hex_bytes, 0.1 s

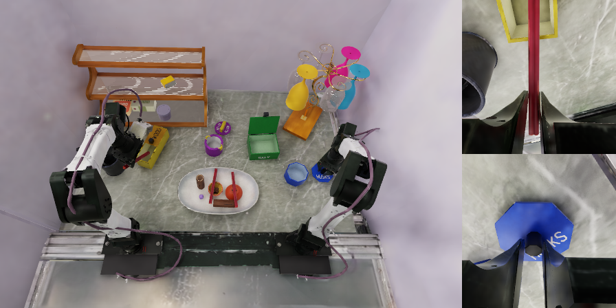R 439 948 455, 19 97 17, 69 -1 -72, 18. L -329 859 429, 10 98 16, 90 -3 -43, 11. Camera 976, 4 87 48, 100 -5 0

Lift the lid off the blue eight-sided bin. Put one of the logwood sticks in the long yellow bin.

800800800800800800FFF8087FD7F7804807801FFF
